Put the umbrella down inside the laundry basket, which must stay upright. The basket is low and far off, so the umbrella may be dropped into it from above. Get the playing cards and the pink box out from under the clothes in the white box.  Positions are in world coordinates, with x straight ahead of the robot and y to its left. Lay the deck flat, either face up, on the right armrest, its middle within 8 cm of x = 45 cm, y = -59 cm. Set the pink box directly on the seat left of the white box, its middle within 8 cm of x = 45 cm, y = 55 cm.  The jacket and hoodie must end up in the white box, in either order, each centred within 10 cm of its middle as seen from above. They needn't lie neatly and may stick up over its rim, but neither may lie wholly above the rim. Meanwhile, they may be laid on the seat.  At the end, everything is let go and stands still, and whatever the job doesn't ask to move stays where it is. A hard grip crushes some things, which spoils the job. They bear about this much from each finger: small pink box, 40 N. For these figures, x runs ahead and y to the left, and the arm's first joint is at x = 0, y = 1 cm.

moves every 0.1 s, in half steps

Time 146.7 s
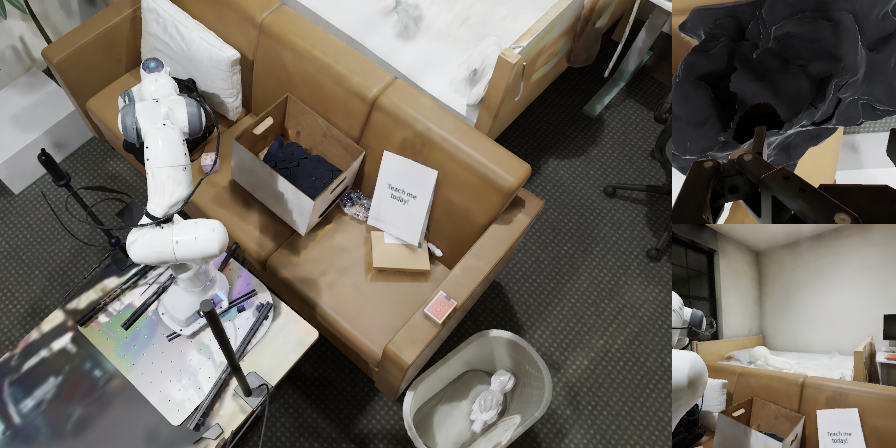C563 R335924589479595521427499432088e385800484

R505496512504492495500
R506500508503492497500
R504502506501494498500
R503502503
hold
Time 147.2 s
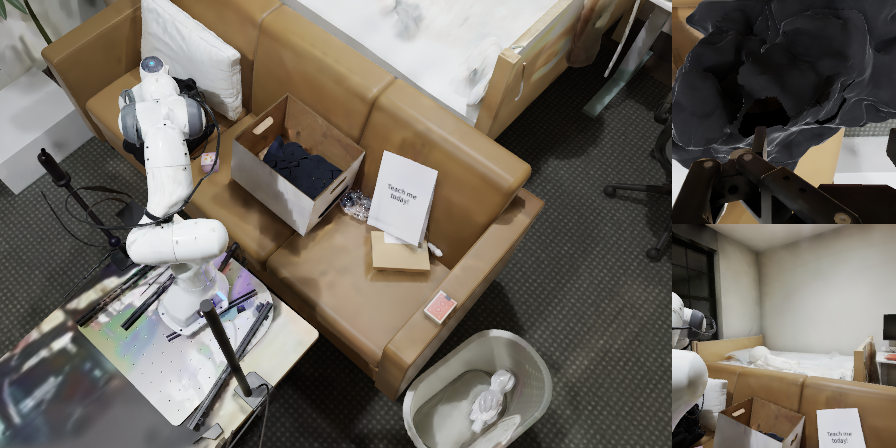C563 R335924590480595522430502429088e385801484

hold
hold
hold
hold
hold
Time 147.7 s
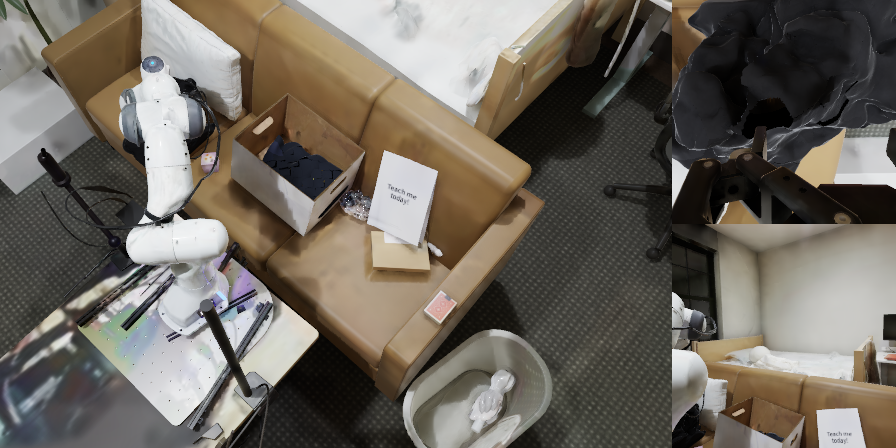C563 R336924590480596522430502429088e386801485

R497498497
R495498496
R490518505502500501500
R483540513502498501500
R473568525504496501500
R465592537508494501500
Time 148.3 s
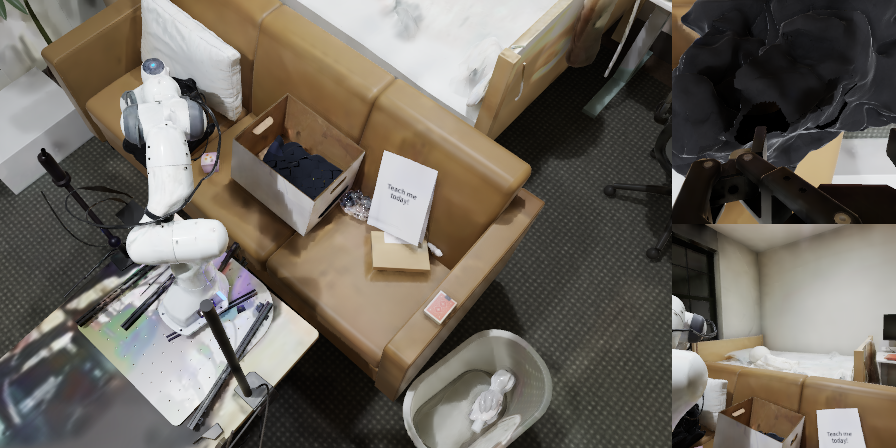C563 R334929591480596521431501428088e385806486

R457606547510494501500
R451610553512494502500
R454602557512494502500
R459590556514496502500
R467572550514496502500
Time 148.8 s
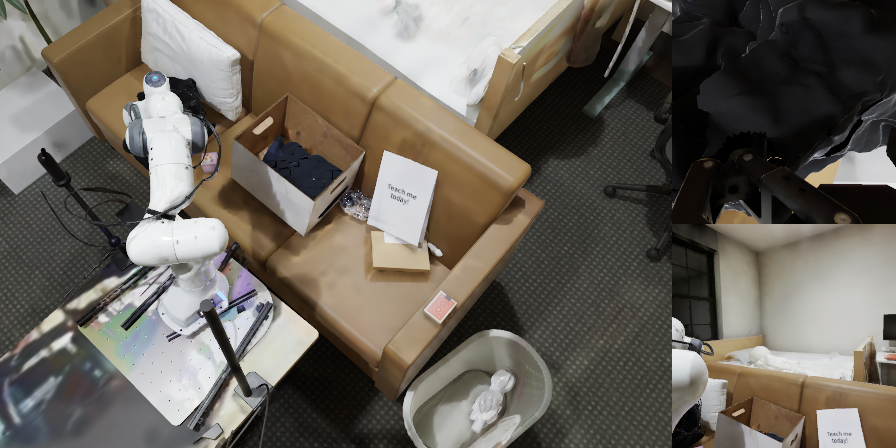C563 R328947596477595523433502425088e381826488

R472558546514498502500
R474546540514498502500
R475550532512498502500
R477556524512500502500
R481556521512500502500
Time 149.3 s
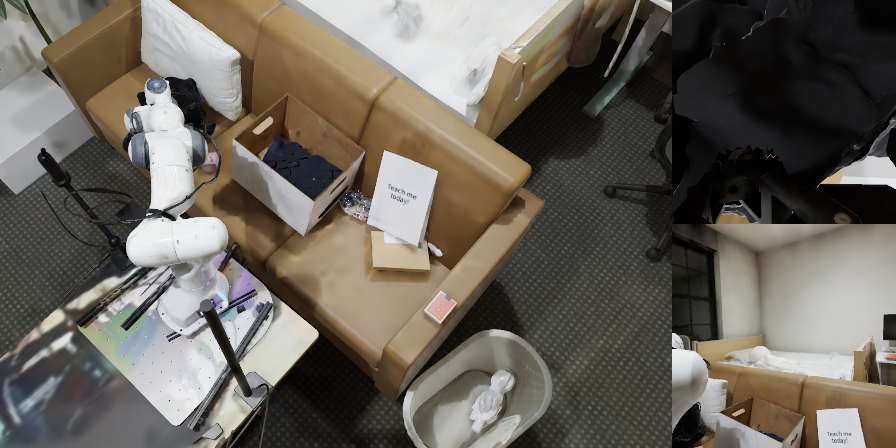C563 R325954601476593528434506425088e379840487

R484544516510500501500
R487532513508498501500
R488520511506498500460
R489518507504498499460
R488518505504498499460
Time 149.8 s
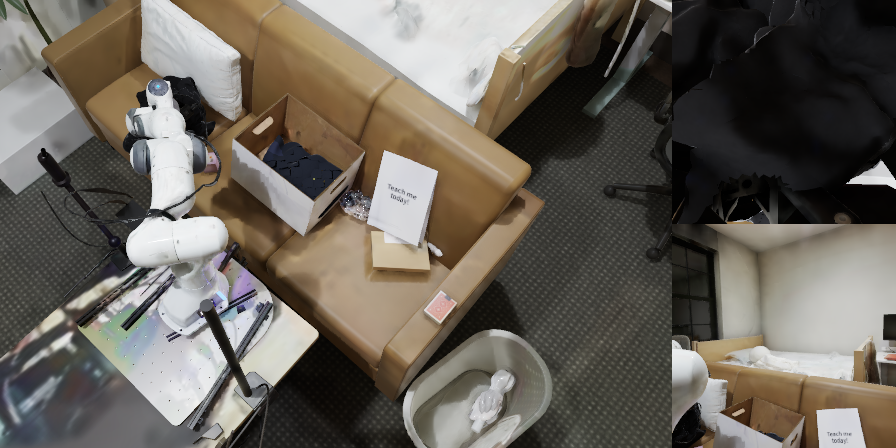C563 R326955604476592530433507426071e378846486

R483524494504498499460
R474528489504498501460
R468532483502496501460
R461534477501496503460
R461534477501496503460
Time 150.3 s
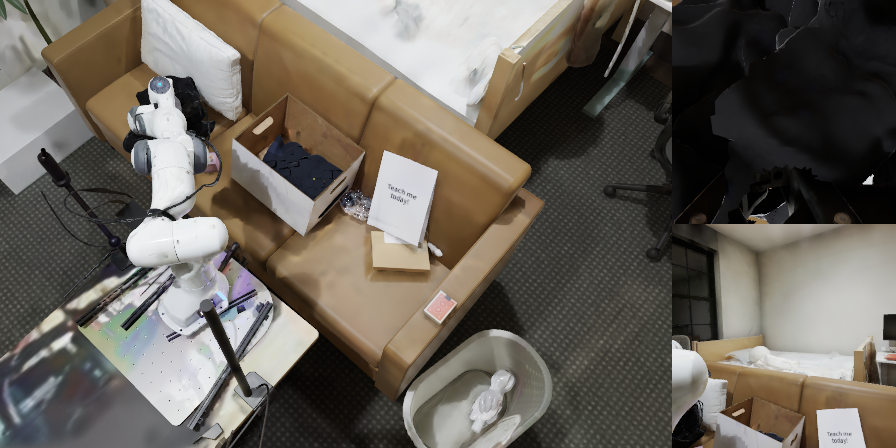C563 R328954606477592531433508426044e379846486

R461534477501496503460
R461534477501496503460
R461534477
R461534477
R461534477
R461534477
R461534477
R461534477
R461534477
R461534477
R461534477
R461534477
R461534477
R461534477
R461510477
R461488477
R464442476
R466394474
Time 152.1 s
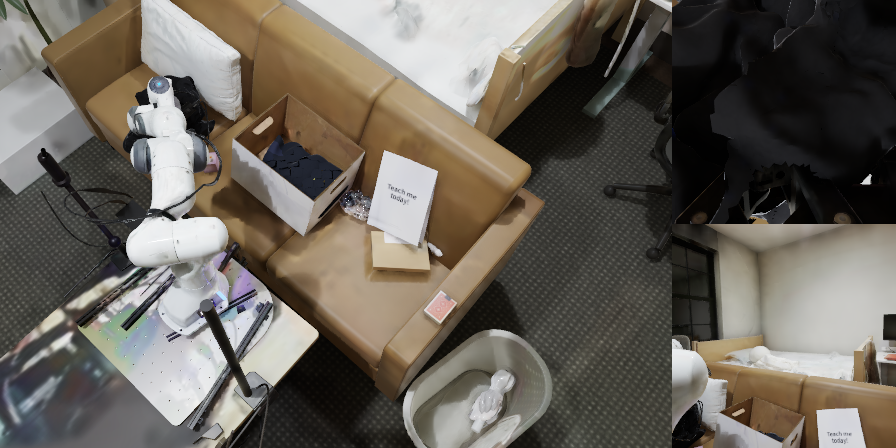C563 R328953605477592531434508425039e379842486

R475342475501500503460
R488298477501502503464
R512276475499514504474
R531268468497524503479
R541272457494534504483
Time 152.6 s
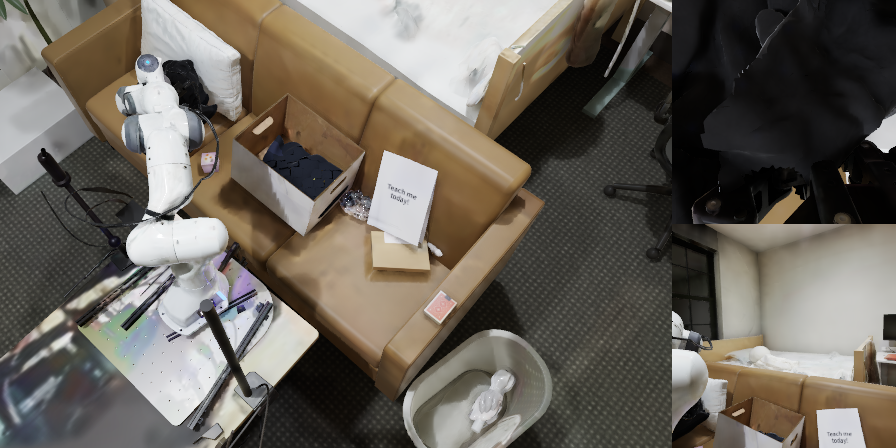C563 R326922607476591533431508428016e381815487

R546278448492538504484
R557286441491542503484
R566288439491546503490
R588296438492548506490
R603304437494550506490
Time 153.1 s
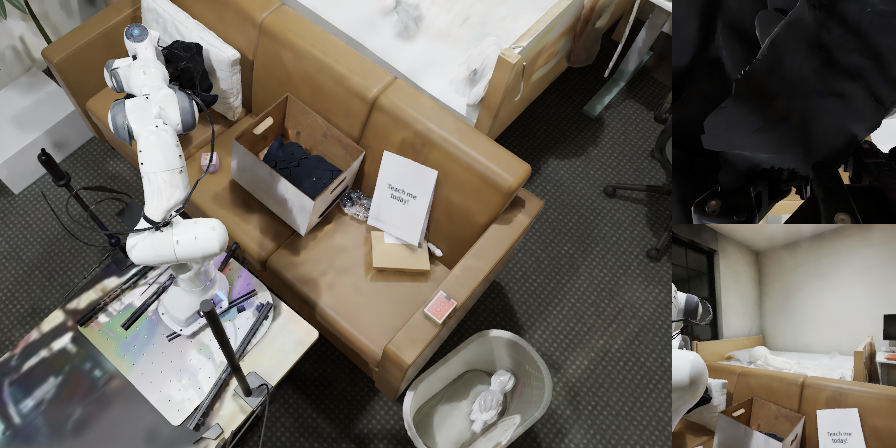C563 R335887602481592534417503445016e385787477

R627326432494552506490
R647344430494554506490
R665374426493554508490
R674394424495554509490
R681420422497552510490
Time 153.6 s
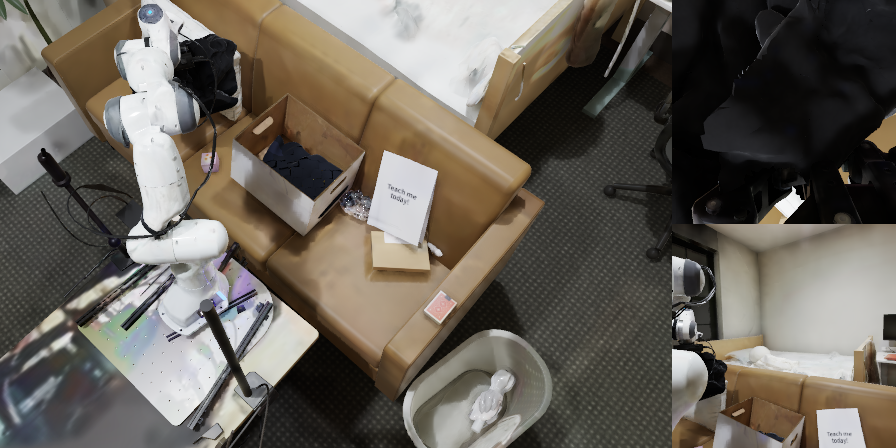C563 R363866595490594534404500471016e392769463

R681436422497550510490
R680448424497548510490
R678454425499546510490
R675458429499546510490
R673458432501546511490
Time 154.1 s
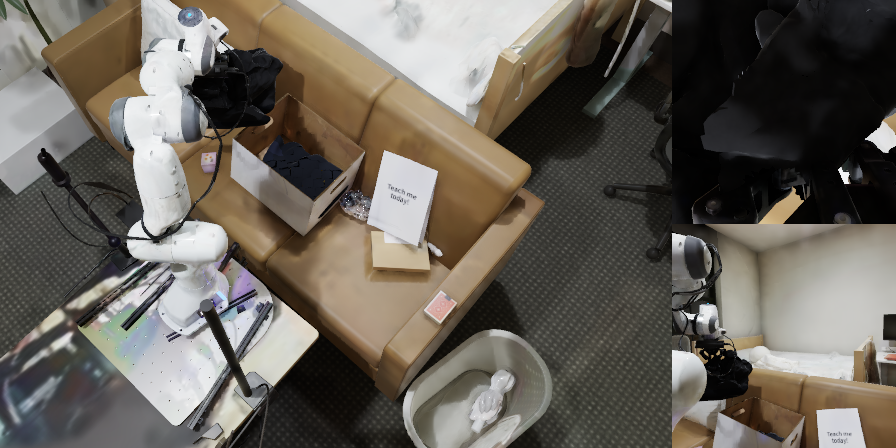C563 R399863585497595531400498496016e399761454

R670458436501546511490
R670456438501546511490
R669456439501544511490
R668456441503544511490
R668458443503544511490
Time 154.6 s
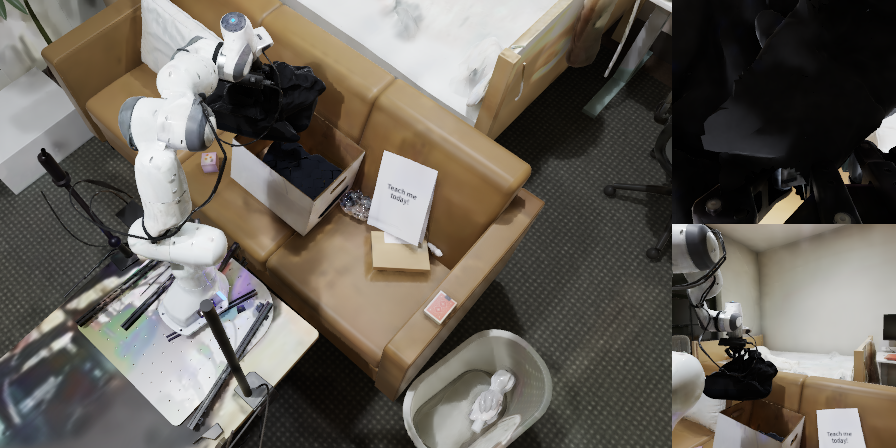C563 R435861575501596528402495522016e406758449

R667460445503544509490
R662472450501546509490
R656484454501548509490
R619508469503546509490
R587532486503544509490
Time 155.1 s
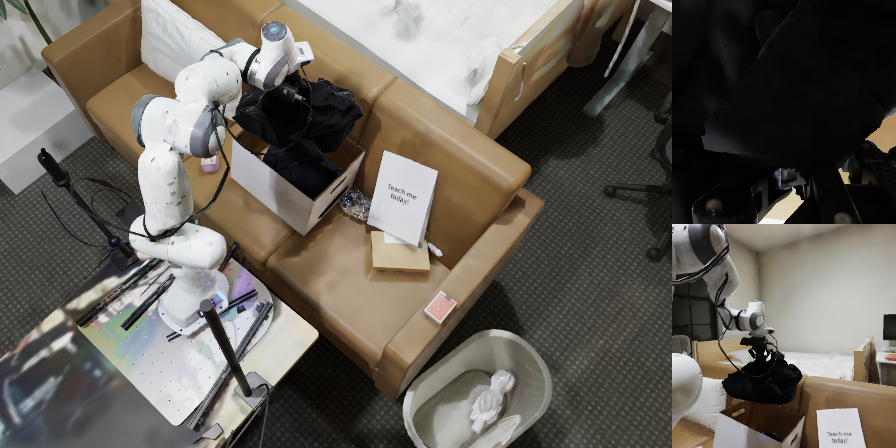C563 R465864563505597524411494545016e412759448

R537568502504540508490
R503594516506538506490
R484608522507530504490
R477612520510524503490
R476608515510518501490
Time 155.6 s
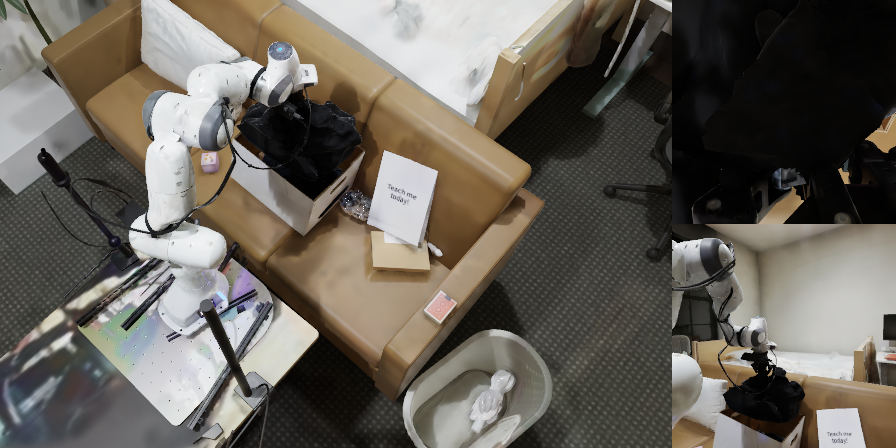C563 R466886562506598520418493557016e414765457

R479602512510516501490
R482598511510514501490
R482596511511512499490
R488580511511510499490
R492566512511510499490
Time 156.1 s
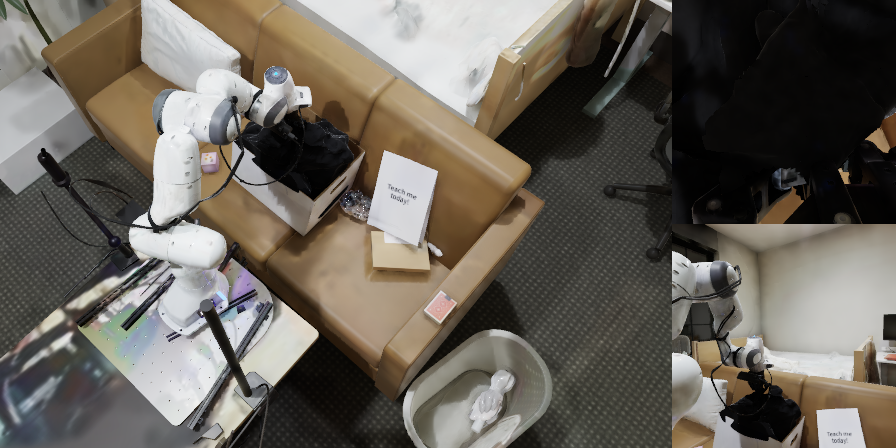C563 R460910561505598520420492559016e416774467

R496548511511510499490
R502534513511510499490
R503528511509508499490
R501532509508508501490
R503528509508508501490
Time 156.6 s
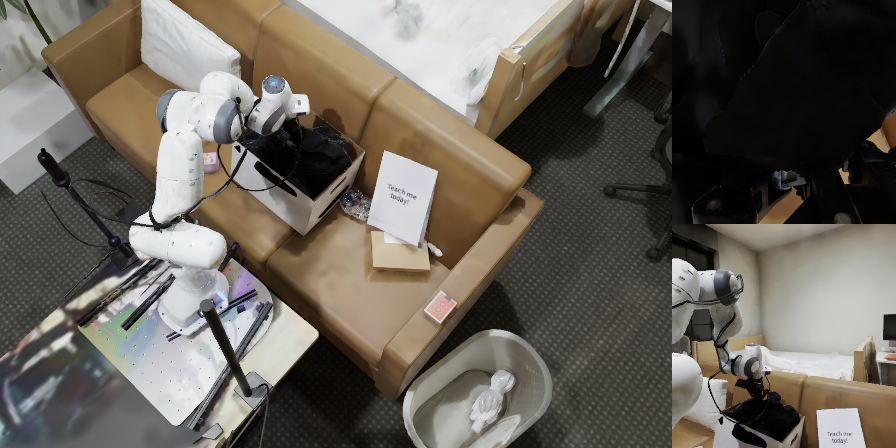C563 R459917562506597522420492559016e417778470

R504524508508508501490
R508518509506508500540
R508512507506508500540
R510510508506508500540
R512508508507508498540
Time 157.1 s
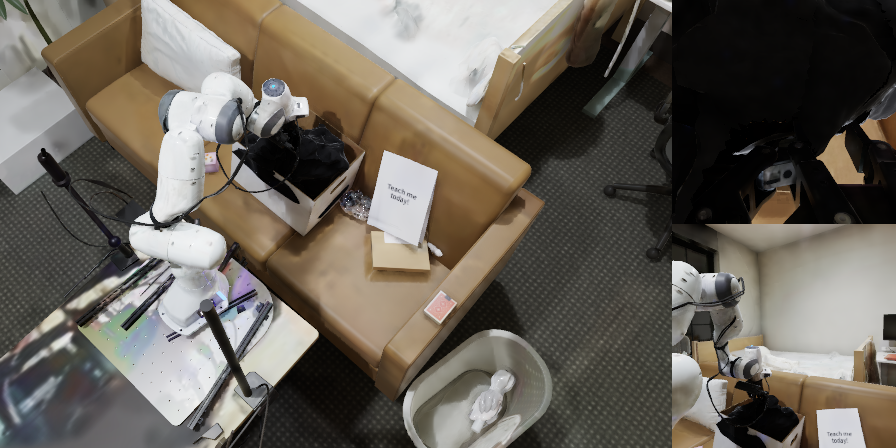C563 R458920562506597523421491561039e418780471

R510502508504506499540
R507498504503502499540
R503494503503500499531
R502492501500500500521
R501496496500500500512
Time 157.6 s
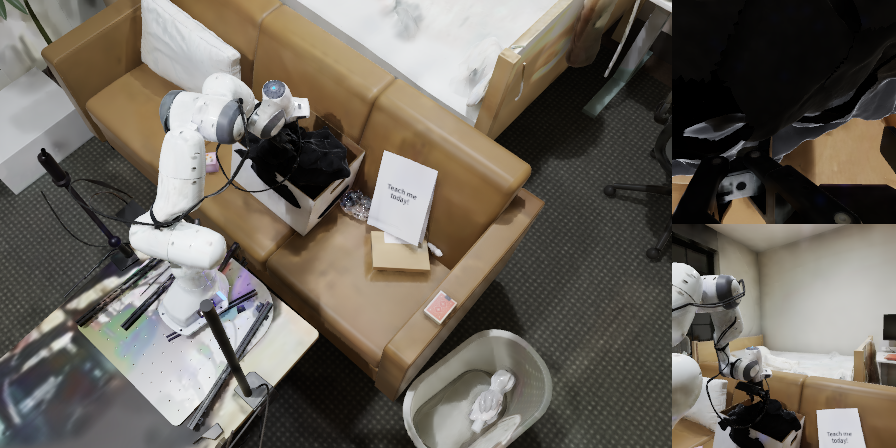C563 R459920563507597525422490562082e418781472

R501496496
R500496494
R500496494
R500496494
R500496494
R500496494
R500496494
R500496494
R500496494
R497498495
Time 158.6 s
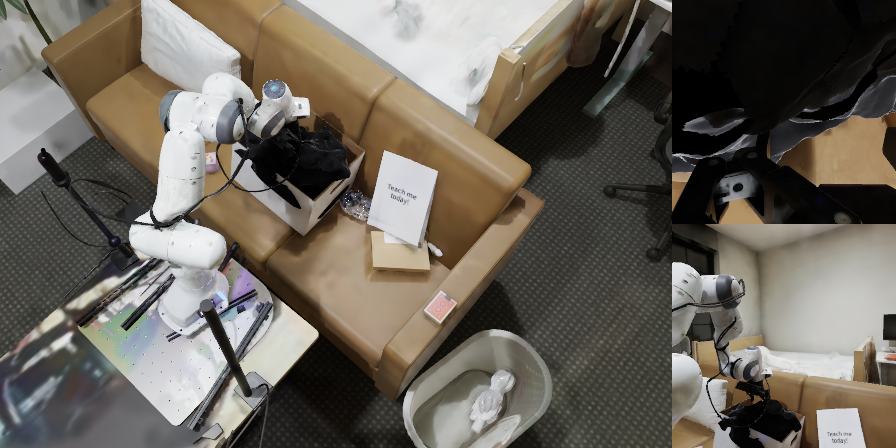C563 R460920563507597525422490562084e418781472

R497500495
R497500495
R497502497
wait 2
R496478492
R495454488
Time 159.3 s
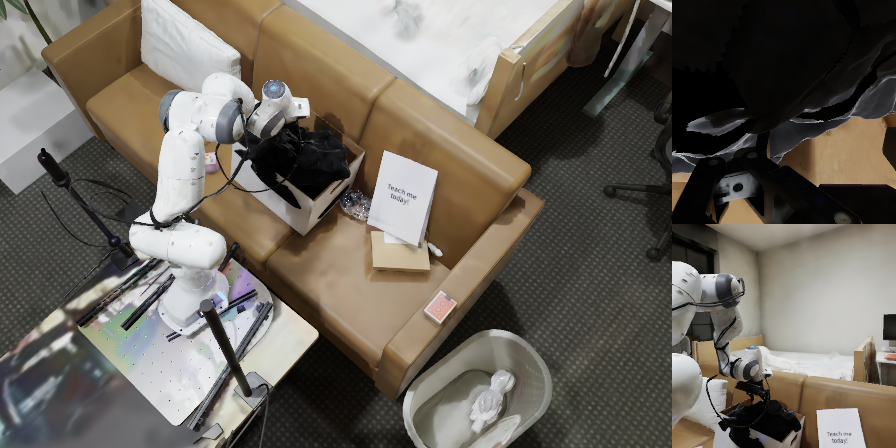C563 R459919563507597525422490562084e417779470

R490406478
R487368470
R480330466
R474306462
R473310462
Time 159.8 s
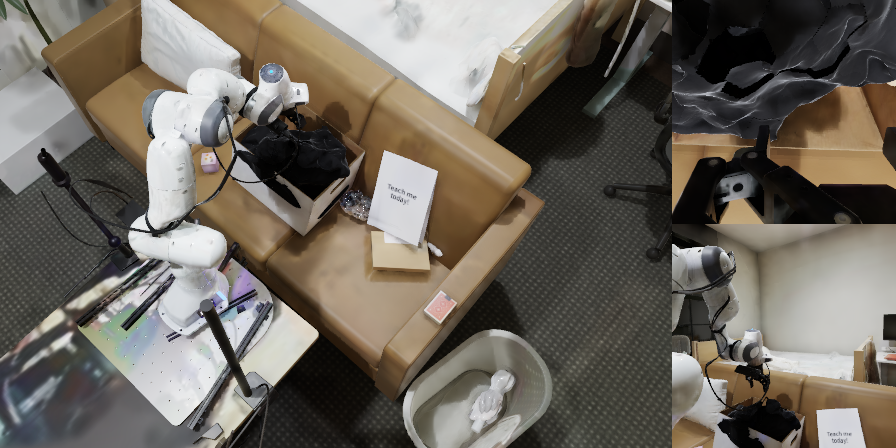C563 R459894559506597525422489561084e413766458

R474324464
R480364470
R484400478
R491446489
R495478496497504497500
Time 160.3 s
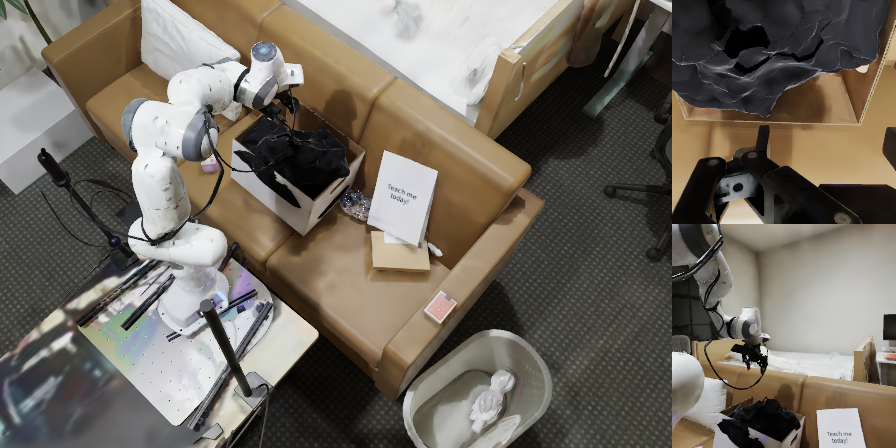C563 R456870554504597526421488560084e408755443

R499496502497504495500
R503504505497504495500
R504502508497504495500
R503500509499504496500
R503498509
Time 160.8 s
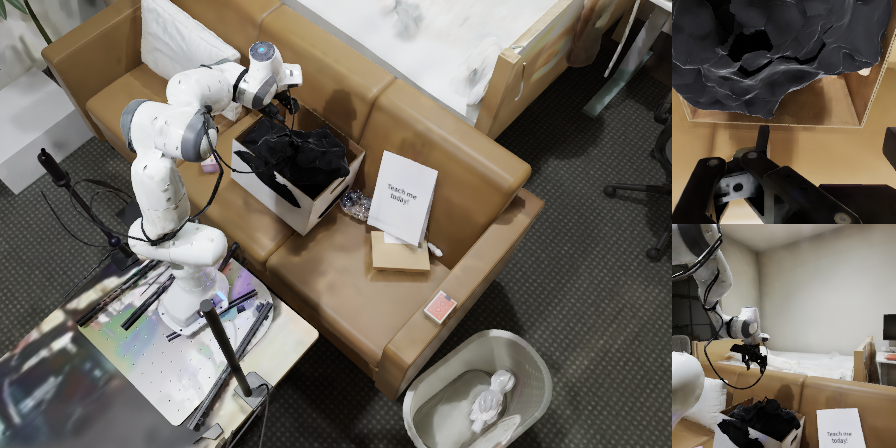C563 R455871554505597524421489561084e408755442

R503498509
R505498510
R505498510
R506500508
R504502508
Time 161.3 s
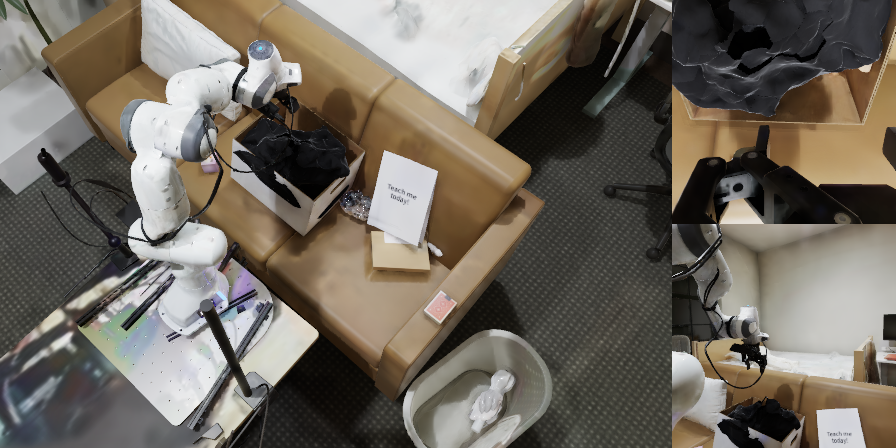C563 R455870554506597525422489562084e408755442

R503504505
R503504505
R501504503
hold
hold
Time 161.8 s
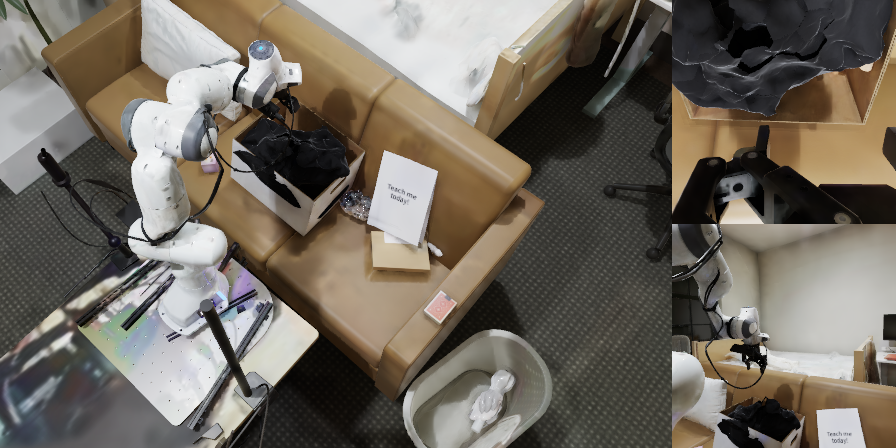C563 R456870555507597525422490562084e408755443

hold
hold
hold
hold
hold
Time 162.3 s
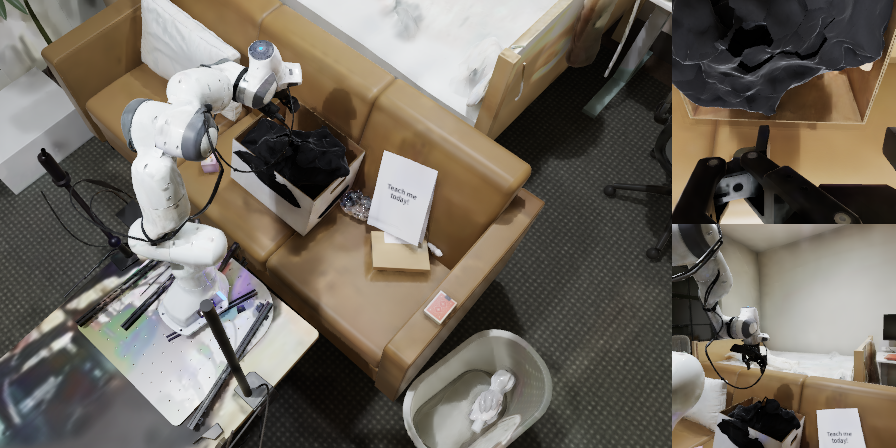C563 R456870555507597525422490562084e408755443

hold
hold
hold
hold
hold
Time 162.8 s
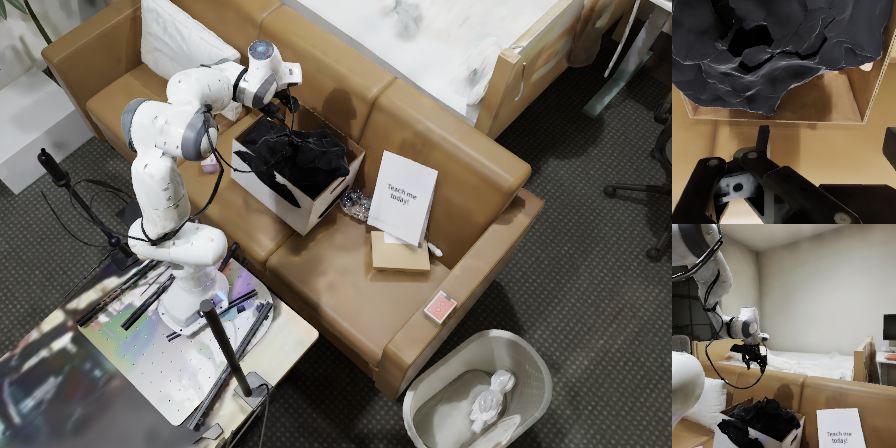C563 R456870555507597525422490562084e408755443

hold
hold
hold
hold
hold
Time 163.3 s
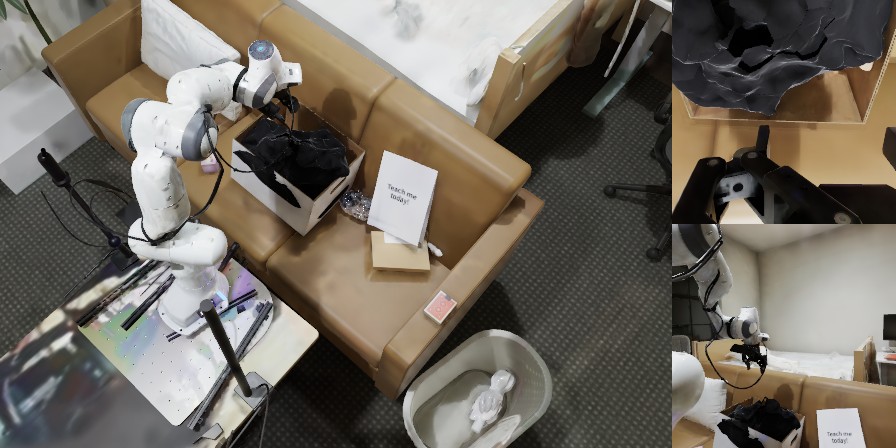C563 R456870555507597525422490562084e408755443

done
